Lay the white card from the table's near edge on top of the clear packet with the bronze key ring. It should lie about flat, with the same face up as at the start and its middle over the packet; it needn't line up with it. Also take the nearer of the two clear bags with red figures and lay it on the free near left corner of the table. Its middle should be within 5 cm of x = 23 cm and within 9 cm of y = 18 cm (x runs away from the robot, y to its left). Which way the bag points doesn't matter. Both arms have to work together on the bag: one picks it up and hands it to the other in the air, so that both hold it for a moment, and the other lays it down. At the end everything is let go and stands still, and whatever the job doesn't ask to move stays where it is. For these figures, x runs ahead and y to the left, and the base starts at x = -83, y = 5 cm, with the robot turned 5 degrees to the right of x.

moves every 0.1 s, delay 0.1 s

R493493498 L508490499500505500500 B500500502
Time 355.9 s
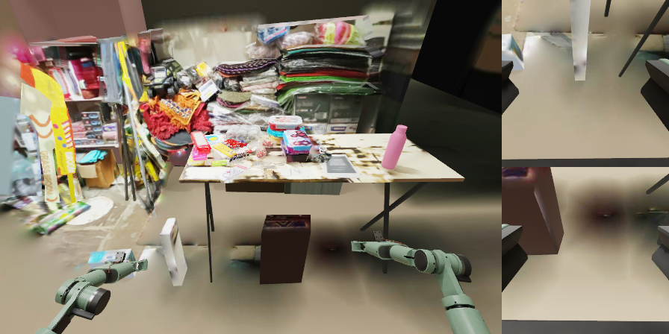C532 R612687410503568574600497499077e612644272 L388699399501567574600498500076e382645259 E500532

R483485497499501501500 L515481497499509501500
R474475495498502501500 L525468495498514501500
R466467493499502501500 L534457494499519501500
R461463492499502501500 L537452493499521502500
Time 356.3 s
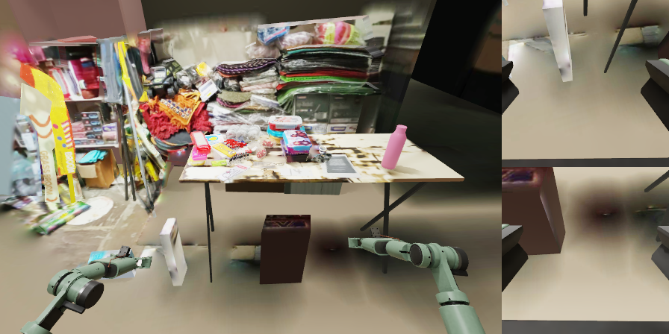C532 R602675407506569572600497495077e603643274 L402683396519568570597500474076e371642264 E500532

R458461491498503501500 L538451492498522502500e459483531
R458459492498503501500 L538451493498522501500e462480538
R458460492498502501500 L538451494498522501500
R458460491498502501500 L538449494498522502500
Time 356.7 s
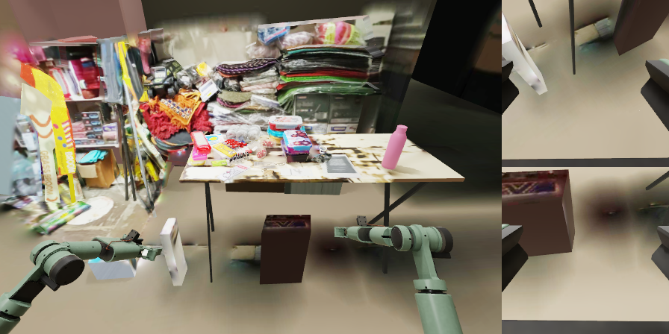C532 R585659403509571570599498490077e590640281 L420662392540571558582501443076e359634279 E500532

R458459491498503501500e478488525 L538449494499522502500
R458459491498503501500e482486529 L539449494499522502500
R460458492499502500500 L539448494498522502500
R459459491499502501500 L539448495498522502500
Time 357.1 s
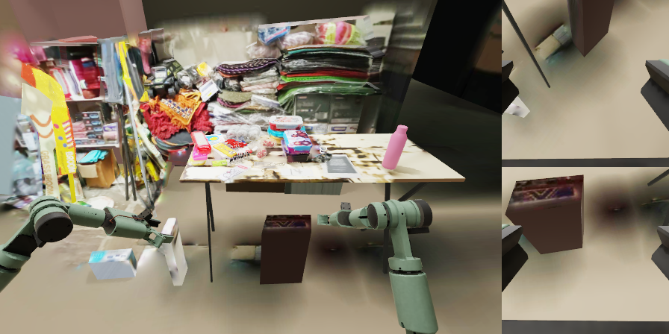C532 R571644400511573567599499485077e580635291 L436642388554573543561502421076e356624299 E500532

R458459490498502501500e478477532 L539447495499522501500
R459459491498503501500e483474537 L539447494499522501500
R460458492499502500500 L539448493498522502500
R463462492499502500500 L537450494499520502500
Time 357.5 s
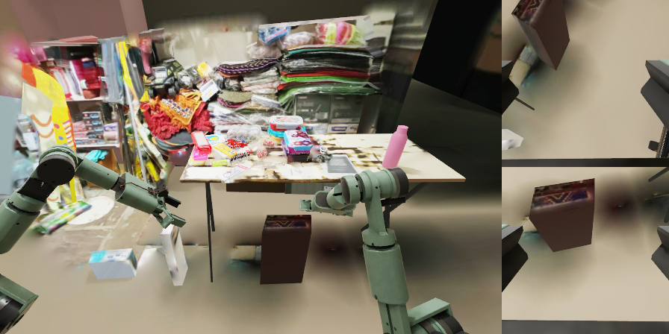C532 R554628396514575565598499480077e570625303 L453621385562576521530501405076e363608323 E500532

R466466492498502501500e482471527 L535452495499519501500
R475475494e495477526 L526464497499514500500
R484482496500500500500 L517475497499509500500
R492491497 L507488498499504501500
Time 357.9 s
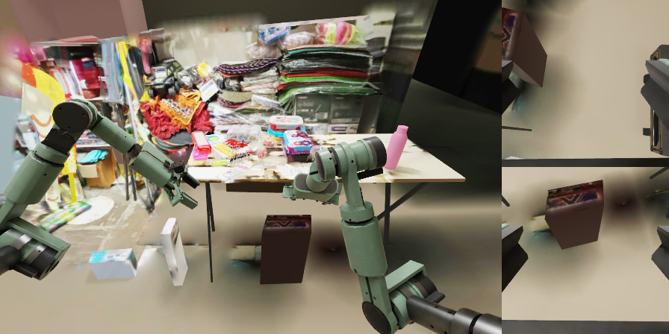C532 R544617394515576563597500477077e564617311 L465606383564577506508501400076e372595337 E500532

R496496499e501496505 L501496501
R497499499e503498504
R498499499
R498498499
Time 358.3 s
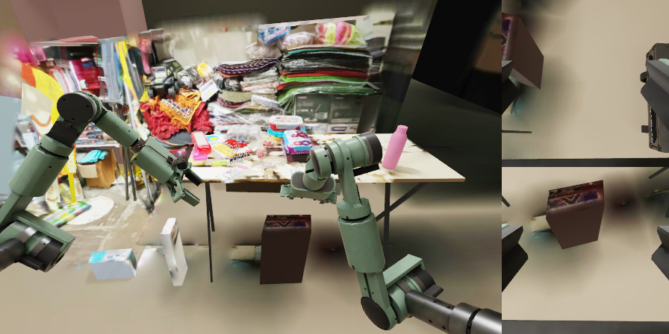C532 R543617394515576563597500477077e564615312 L466605383564577505507501400076e374593338 E500532

R498498499
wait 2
B504502500
B509503500
B514505500
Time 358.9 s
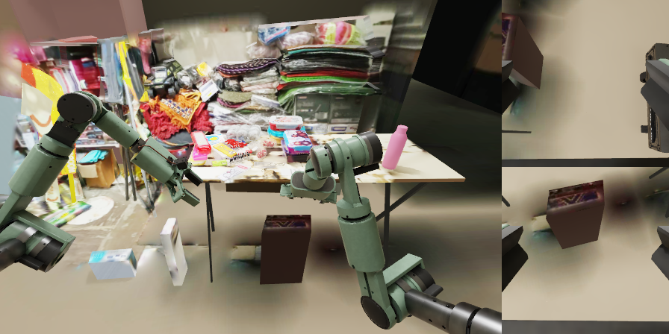C532 R542616394514576563597500477077e563615314 L466605384564577505507501400076e374593339 E500532

B517506500
B519507500
B519507500
B519507500
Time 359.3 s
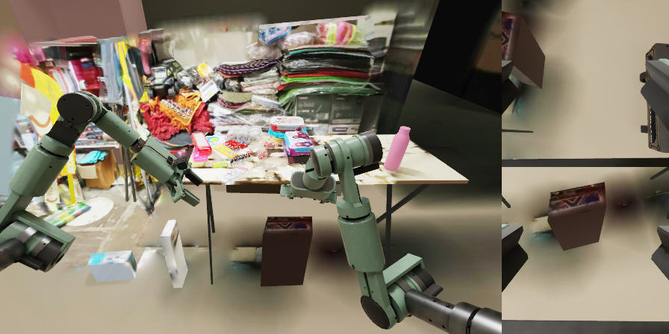C532 R542619396514576563597500477077e563618315 L465608386564577505507501400076e373595340 E500532

B519507500
B519507500
B519507500
B519507500
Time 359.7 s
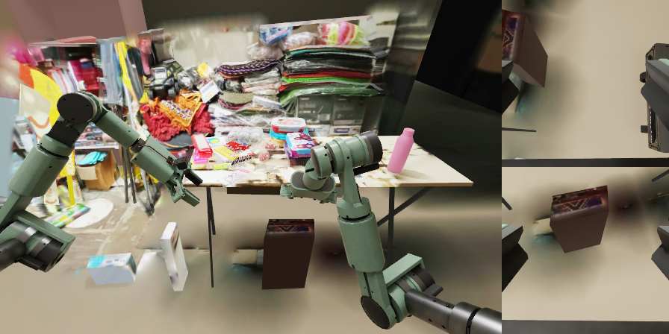C531 R544617393514576563597500478077e565615312 L468605383564577505508501400076e376593337 E500532

B519507500
B519507500
B518507500
B518507500
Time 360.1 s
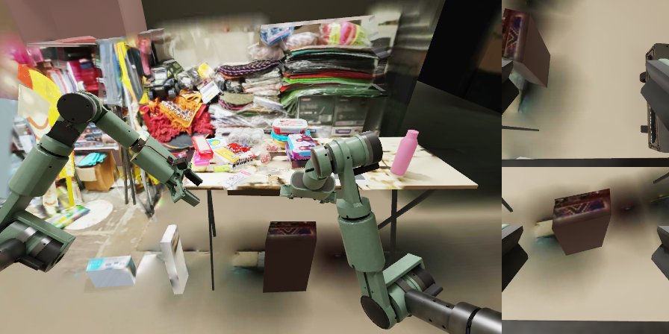C531 R543617394514576563598500479077e565616314 L467606383564577506509501400076e375594337 E500532

B518507500
B519507500
B519507500
B519507500
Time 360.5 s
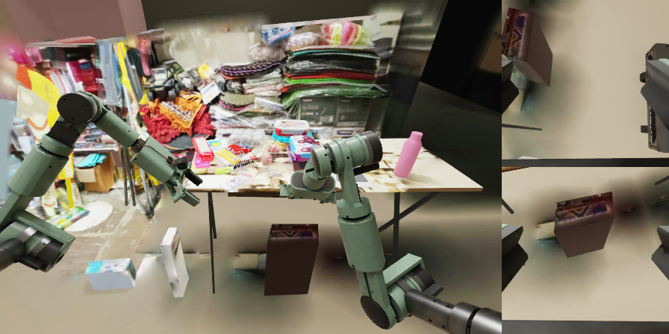C532 R542617395514576563598500478077e564616314 L466606384564577505508501400076e374594339 E500532

B519507500
B519507500
B519507500
B519507500
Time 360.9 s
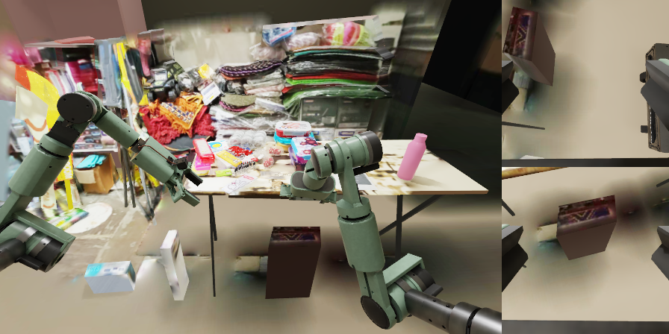C532 R543619395514576563598500478077e564618314 L466608384564577506508501400076e375595338 E500532

B519507500
B519507500
B519507500
B519507500
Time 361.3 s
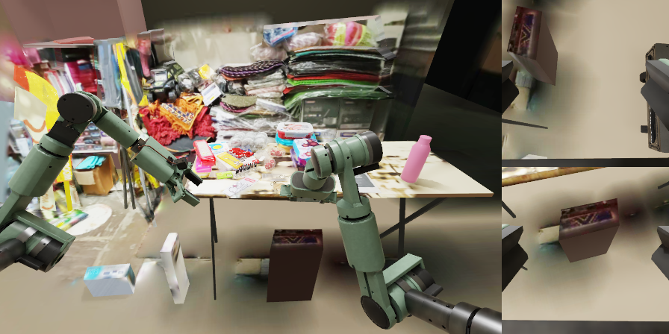C532 R542618393514576563597500477077e563617313 L466607383564577505507501400076e374595338 E500532

B519507500
B519507500
B518507500
B518507500
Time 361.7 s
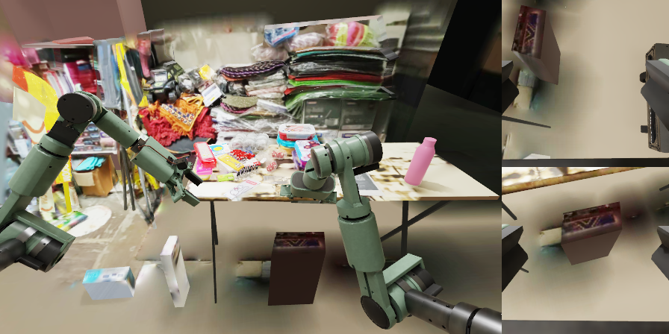C532 R536618396515576563597500477077e557617315 L460606386564577505507501400076e368594341 E500532

B519506500
B519506500
B519507500
B519507500
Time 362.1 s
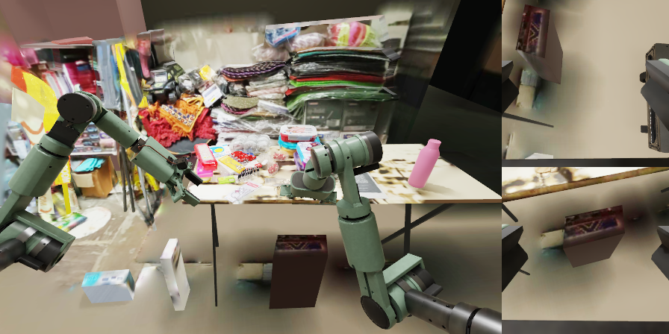C533 R541620392514576563598500478077e562619311 L464608381564577505508501400076e373596336 E500532

B519507500
B519507500
B519507500
B519507500
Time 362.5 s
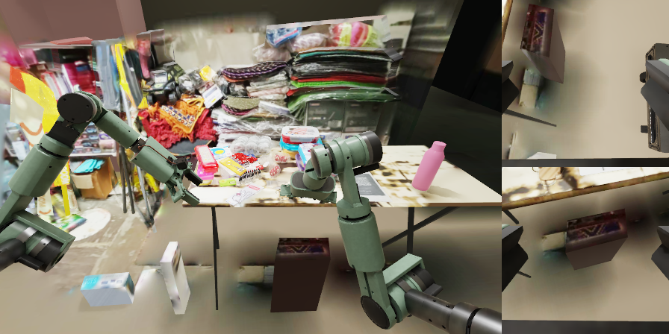C532 R540618396514576563598500478077e561617315 L463607385564577506508501400076e371595339 E500532

B519507500
B519507500
B519507500
B519507500
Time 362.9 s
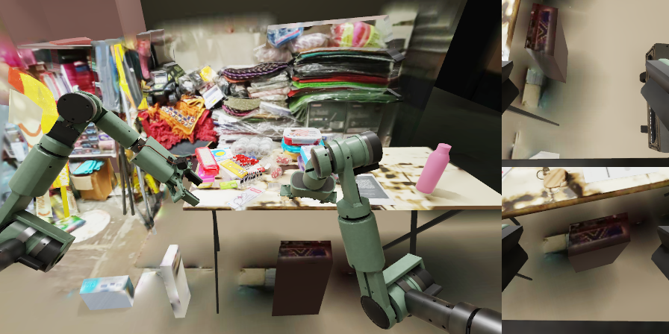C532 R540618394514576563598500478077e562617313 L464607383564577505508501400076e372595338 E500532

B519507500
B519507500
B519507500
B519507500
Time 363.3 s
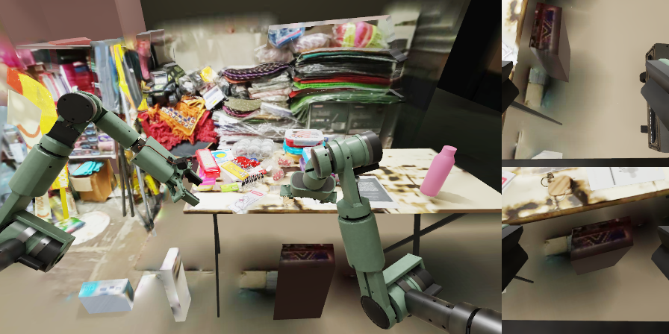C532 R540620393514576563598500478077e562619313 L463608382564577506508501400076e372596336 E500532

B518507499
B518507500
B518507500
B519507500
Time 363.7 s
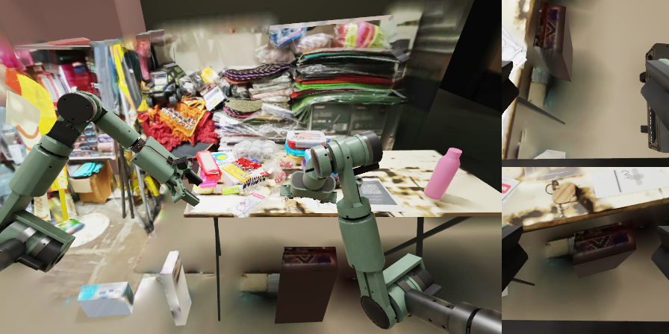C532 R540621395514576563598500478077e562620314 L464610384564577506508501400076e372598338 E500532

B519507500
B519507500
B519507500
B519507500
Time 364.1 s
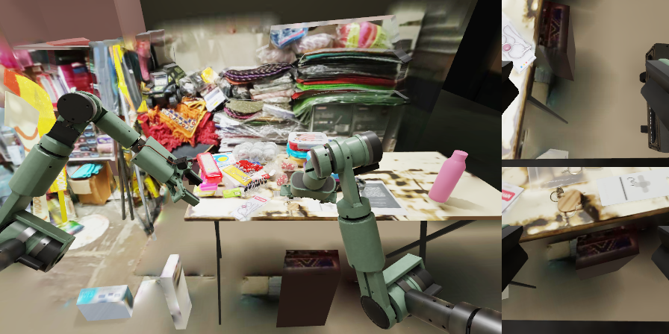C533 R542621394514576563598500478077e563620313 L465610383564577505508501400076e373597338 E500532

B519507500
B519507500
B519507500
B519507500
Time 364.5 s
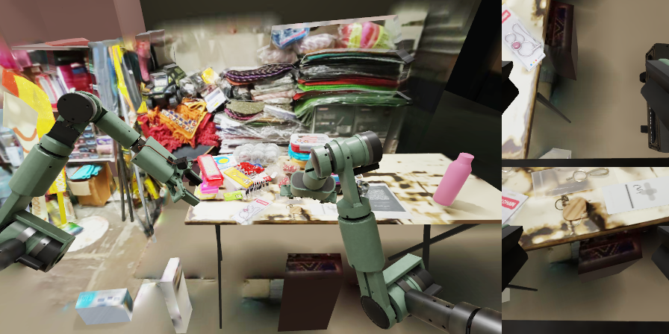C532 R543616397514576563598500478077e564615316 L466605387564577505508501400076e375592341 E500532

B519507500
B519507500
B519507500
B519507500
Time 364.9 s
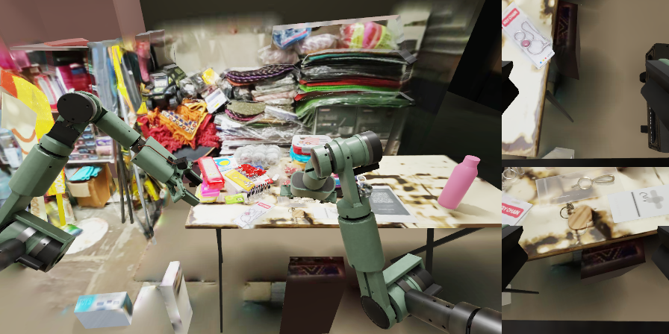C532 R542620393514576563597500478077e563619312 L465608382564577505508501400076e373596337 E500532

B519507500
B519506500
B519506500
B518507500
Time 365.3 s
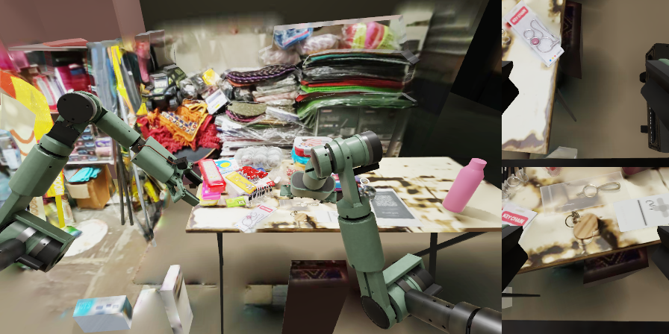C531 R544617397514576563598500478077e566616316 L468606386564577506508501400076e376593340 E500532

B518507500
B518507500
B519507500
B519507500
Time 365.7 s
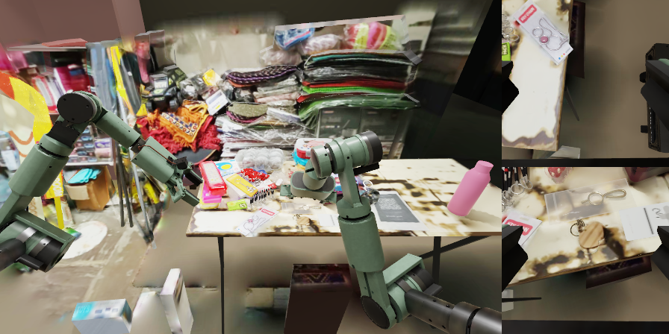C532 R544618394514576563598500478077e565617314 L467607383564577506508501400076e376595337 E500532

B519507500
B519507500
B519507500
B519507500
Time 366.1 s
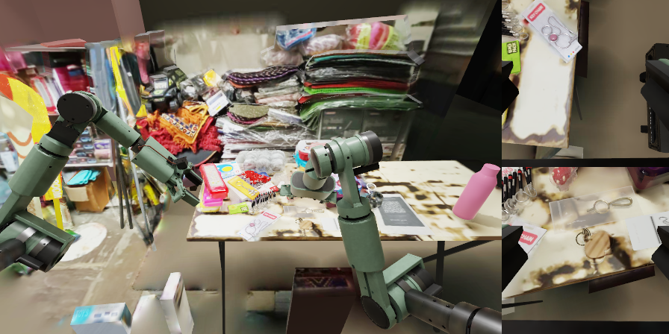C533 R542620392514576563598500478077e563619312 L465608382564577505508501400076e373596337 E500532

B519507500
B519507500
B519507500
B519507500
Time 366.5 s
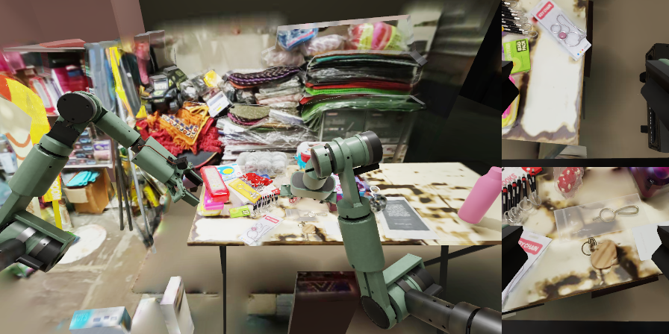C533 R538617390514576563597500478077e559616310 L461606380564577505507501400076e369593335 E500532

B519507500
B519507500
B519507500
B519507500
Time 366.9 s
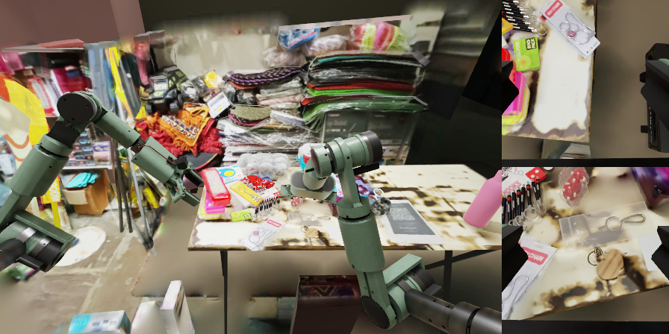C532 R540617396514576563597500477077e561616316 L464605386564577505507501400076e372593341 E500532

B519507500
B519507500
B519507500
B518507500
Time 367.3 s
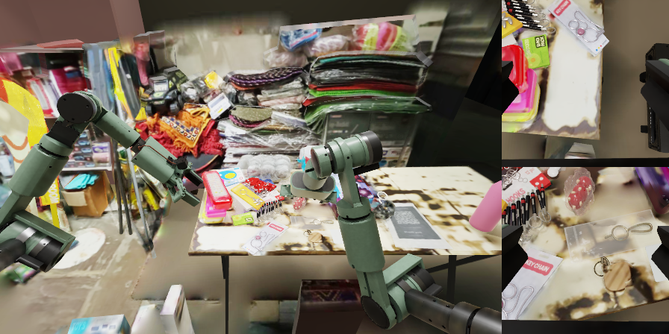C532 R543618393514576563597500478077e564617312 L466606383564577505507501400076e374594337 E500532

B514505500
B509503500
B505502500
hold
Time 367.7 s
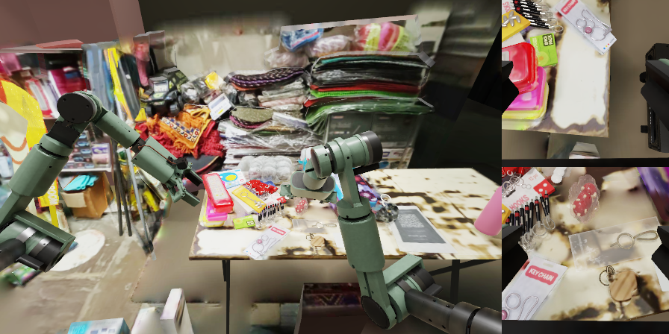C532 R542618392514576563598500478077e564617312 L466607382564577505508501400076e374595337 E500532

hold
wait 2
R500509506
R501517512
R503530520499499500493e519509501
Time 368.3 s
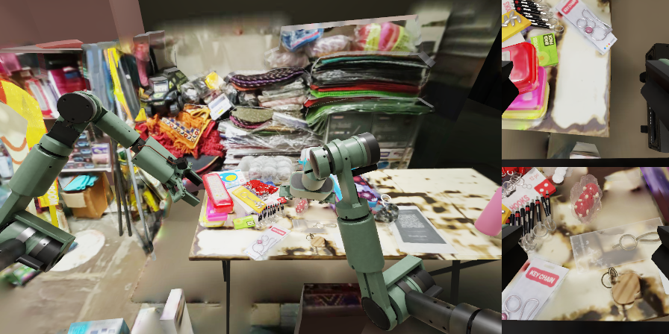C532 R542622394514576563598500478077e566619311 L466607382564577505508501400076e374595336 E500532

R503539528499499500493e524511502
R504540528500500500491
R504537526
R503528519
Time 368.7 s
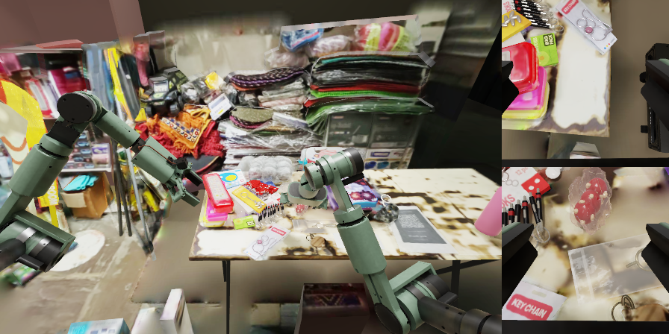C532 R544640407513577563598500479067e573623311 L466607382564577505508501400076e374595336 E500532

R502519512e513501505
R501509506e510499506
R501501502
hold
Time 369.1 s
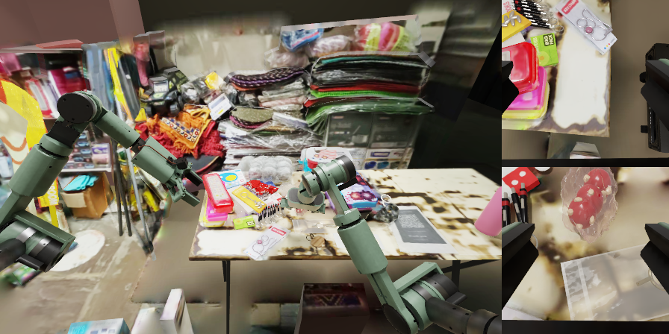C532 R545644410514577562598500478067e576624311 L466607382564577505508501400076e374595336 E500532

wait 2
R502507508
R503515515500499500500
R503516516
R504516515
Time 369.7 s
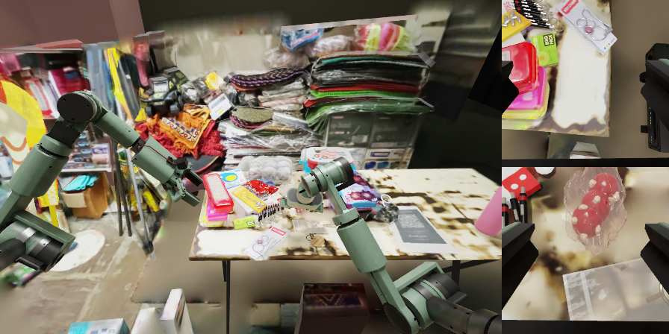C532 R545649415513577563598500480067e577623312 L466607382564577505508501400076e374595336 E500532

R502512512500500500495
R501508508500500500495e507497506
R501504504500500500491e506498505
R501501502500500499491
